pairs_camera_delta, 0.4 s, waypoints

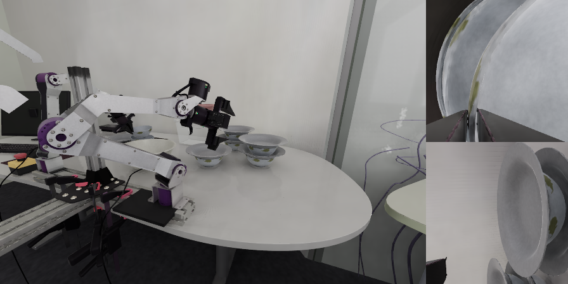R 62 -56 645, 68 16 71, -25 97 2, 89. L -510 -60 1088, 25 69 68, 39 -72 58, 5. Camera 348, 0 -96 -27

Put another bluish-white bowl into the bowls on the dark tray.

R: position x=+0 y=+0 z=+0 rotation rx=-0.1 ry=+0.0 rz=-0.1 grip=+1 | L: position x=+0 y=+18 z=+6 rotation rx=+0.4 ry=+0.0 rz=-0.2 grip=-5
